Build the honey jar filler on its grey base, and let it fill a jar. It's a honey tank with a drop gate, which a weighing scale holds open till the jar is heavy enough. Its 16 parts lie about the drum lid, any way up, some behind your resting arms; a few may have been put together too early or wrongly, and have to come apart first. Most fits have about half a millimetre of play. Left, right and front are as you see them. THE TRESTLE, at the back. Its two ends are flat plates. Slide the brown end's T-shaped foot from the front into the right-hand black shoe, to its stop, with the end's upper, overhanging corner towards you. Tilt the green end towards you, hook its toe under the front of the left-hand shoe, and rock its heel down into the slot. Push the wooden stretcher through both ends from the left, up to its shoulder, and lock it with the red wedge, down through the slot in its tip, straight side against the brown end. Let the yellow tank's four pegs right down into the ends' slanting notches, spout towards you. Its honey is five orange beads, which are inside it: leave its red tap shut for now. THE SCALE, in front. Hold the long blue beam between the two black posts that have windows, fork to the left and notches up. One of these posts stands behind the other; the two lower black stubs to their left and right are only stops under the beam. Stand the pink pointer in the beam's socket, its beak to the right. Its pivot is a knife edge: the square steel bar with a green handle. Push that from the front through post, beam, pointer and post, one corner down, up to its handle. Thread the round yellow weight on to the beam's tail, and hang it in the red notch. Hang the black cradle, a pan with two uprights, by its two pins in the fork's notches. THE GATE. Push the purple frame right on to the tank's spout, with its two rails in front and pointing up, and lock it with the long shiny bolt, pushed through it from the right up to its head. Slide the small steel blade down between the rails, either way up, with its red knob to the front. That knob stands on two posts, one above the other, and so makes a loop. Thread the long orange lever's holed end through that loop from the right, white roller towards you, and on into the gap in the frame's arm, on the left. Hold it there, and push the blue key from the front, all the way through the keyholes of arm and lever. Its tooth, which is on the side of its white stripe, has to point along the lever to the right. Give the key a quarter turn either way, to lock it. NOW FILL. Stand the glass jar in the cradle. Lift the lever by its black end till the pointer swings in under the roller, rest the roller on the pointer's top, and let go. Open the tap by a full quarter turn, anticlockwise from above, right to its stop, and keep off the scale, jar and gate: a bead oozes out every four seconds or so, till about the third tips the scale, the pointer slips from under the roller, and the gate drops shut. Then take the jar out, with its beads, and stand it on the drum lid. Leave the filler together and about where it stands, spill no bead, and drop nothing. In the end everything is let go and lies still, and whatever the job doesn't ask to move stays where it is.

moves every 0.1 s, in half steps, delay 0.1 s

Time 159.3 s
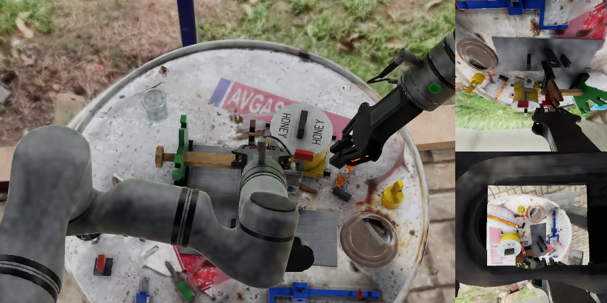C559 R533661345449585489484479404014e575615308 L511686365505569572400500508033e455620312

L500500500
hold
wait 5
L498494500
L498488500
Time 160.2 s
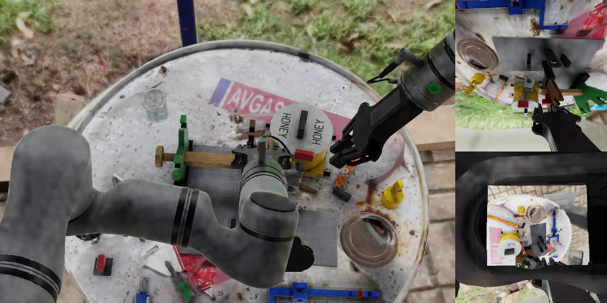C559 R533661345449585489484479404014e575615308 L511686364505569572400500508034e455620312

L498490502
L500496502
hold
hold
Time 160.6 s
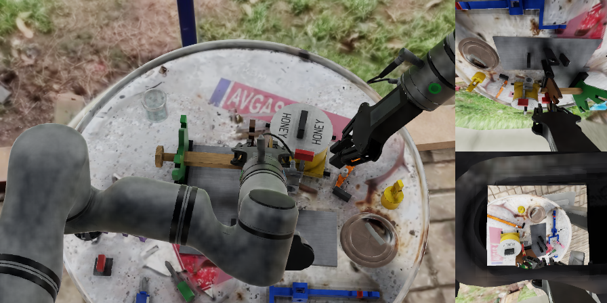C559 R533661345449585489484479404014e575615308 L511685365505569572400500508034e455620312

L500498500500500500466
L500498500500500500466
L500498500500500500479
hold
